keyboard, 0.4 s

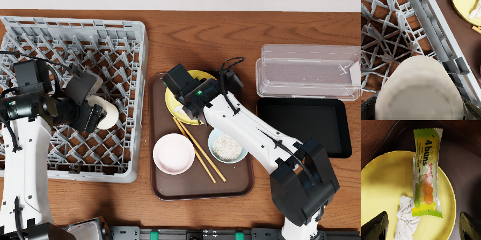R 83 780 329, 25 86 45, 61 22 -76, 57. L -221 710 272, 31 88 37, 87 -9 -49, 62. Camera 902, 0 95 32, 100 0 0

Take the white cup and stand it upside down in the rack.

R> r1 j1 x1 L> a3 f2 s2 k1 e2 j1 x42
